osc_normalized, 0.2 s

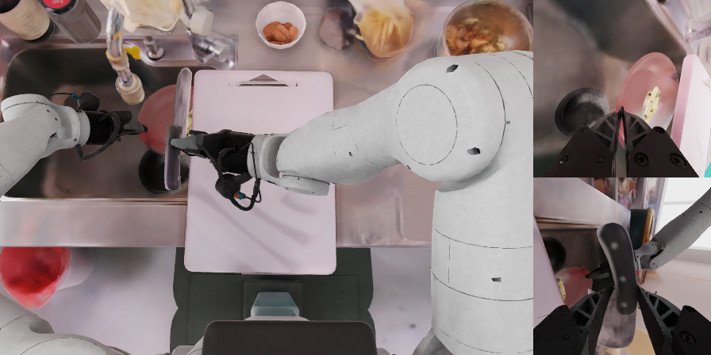R 350 185 169, 21 92 -34, -3 35 93, 37. L 448 316 -15, 27 -51 -82, 21 -80 57, 3. Camera 140 11 861, 21 1 -98, 1 -100 -1

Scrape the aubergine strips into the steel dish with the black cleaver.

[-0.015, -0.029, -0.062, -0.111, 0.026, 0.011, 1.00, 0.000, 0.000, 0.000, 0.000, 0.000, 0.000, 1.00]
